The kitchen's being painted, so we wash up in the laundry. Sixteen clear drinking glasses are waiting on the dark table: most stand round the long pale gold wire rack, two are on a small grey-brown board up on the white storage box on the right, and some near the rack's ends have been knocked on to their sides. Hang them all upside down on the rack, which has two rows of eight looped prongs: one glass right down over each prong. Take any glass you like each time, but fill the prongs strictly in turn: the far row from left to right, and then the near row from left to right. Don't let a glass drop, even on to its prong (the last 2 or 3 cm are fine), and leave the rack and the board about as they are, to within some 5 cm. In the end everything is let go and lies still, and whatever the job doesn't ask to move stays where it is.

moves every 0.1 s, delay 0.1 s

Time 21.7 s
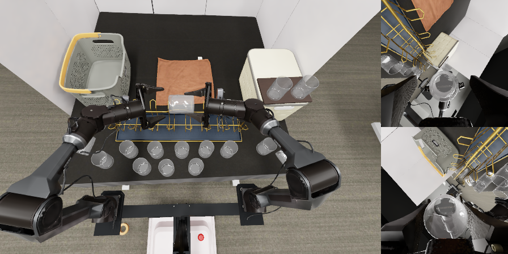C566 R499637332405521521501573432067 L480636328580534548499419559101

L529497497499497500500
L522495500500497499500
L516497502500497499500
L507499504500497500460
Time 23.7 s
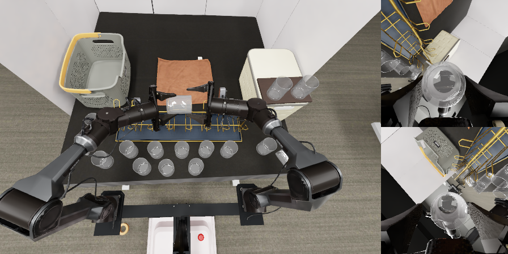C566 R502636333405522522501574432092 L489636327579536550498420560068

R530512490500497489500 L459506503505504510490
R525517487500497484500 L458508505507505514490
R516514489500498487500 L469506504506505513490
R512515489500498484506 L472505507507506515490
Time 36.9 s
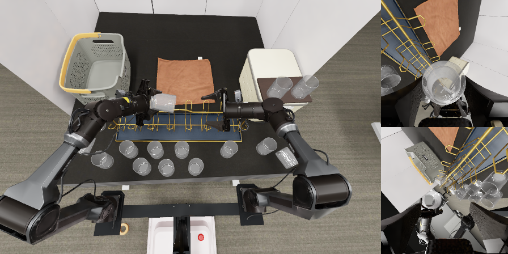C566 R517644329411542519521573436097 L476639332552563557521426563065

R524525488503500475500 L474515519502510525490
R523524489504500475500 L473515519502509524490
R523524489504500474500 L473514520502509524490
R523525489504499474500 L473514520502509525490
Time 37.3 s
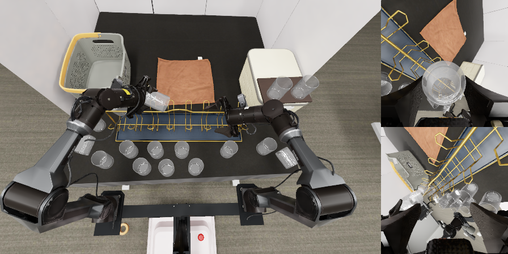C566 R525654323428567518546565440097 L467644338539575554550434556065

R524525489504499475500 L473513520502509525490
R524525489505499475500 L472513520502509525490
R525524489505499475500 L471512520501509525490
R525524490506499475500 L471512521501509525490
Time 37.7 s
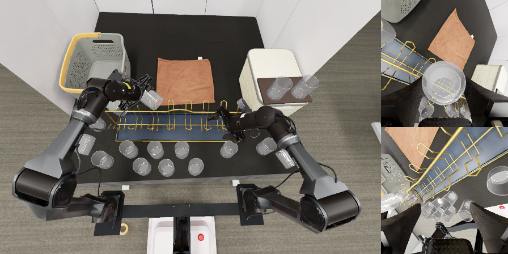C566 R532663318449584518566551445097 L460648344524582552571449548065

R526524491506499475500 L471511521501509525490
R526524492506498476500 L470511521501509525490
R527523492506498476500 L470511521501508525490
R526522492506498477500 L471510520501508525490
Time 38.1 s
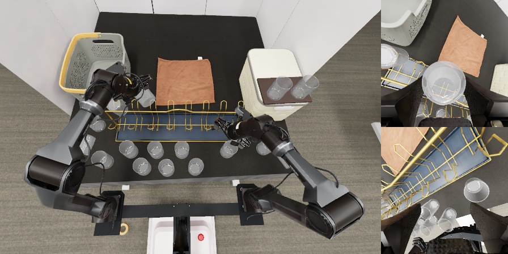C566 R538671314471594520579535450097 L454651350511585551585466539065

R519514496506499484500 L478507514500505518490
R516511498506499487500 L480506512500504516490
R514510499506498488500 L481505511500504515490
R513510498505498488500 L482505511500504514490
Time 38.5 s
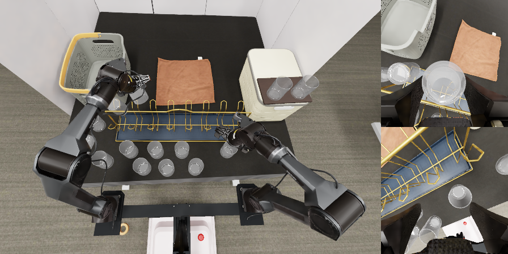C566 R546678310493597523588517455097 L447654355496586552594485531065

R511508499504499490500 L485505509499503513490
R509507499504500492500 L486505507499502511490
R509507499503500493500 L488504506499502509490
R508507499503500494500 L489504505499502509490
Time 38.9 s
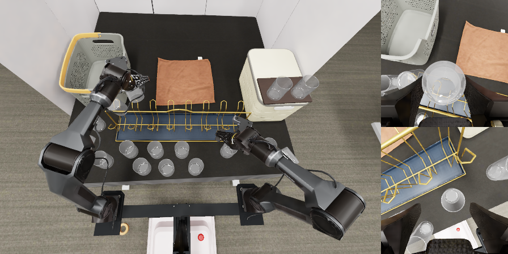C566 R549681309503596527590509458097 L443656358489585552596496526065

R508507499502500494500 L490503505499502508490
R507507498502500494500 L489503505500502508490
R507507498502499494500 L490503504500502508490
R505506499501500495500 L491503503500501507490
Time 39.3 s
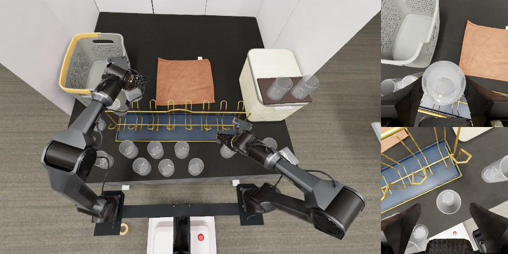C566 R551683308509595528591504459097 L441657359486584552597502523065

R504504501 L493502502500500505490
R502502501 L495502502500500503490
R502501501 L496502501
R502501501 L496502501
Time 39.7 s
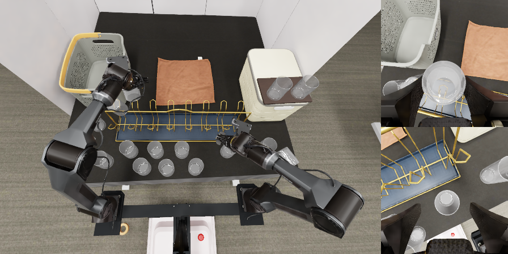C566 R552684308511595529591502459097 L440657360484584552597505523065

R502501501 L496502501
R501501501 L496502501
R501502500 L497502501
L498501500
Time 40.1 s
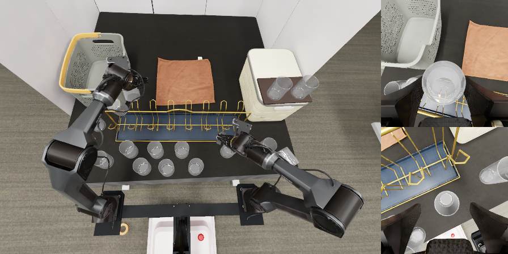C566 R552684309512595529591502459097 L439657360483584552597506522065

hold
hold
hold
R501512501 L500514496
R502523501 L501526492501500500490
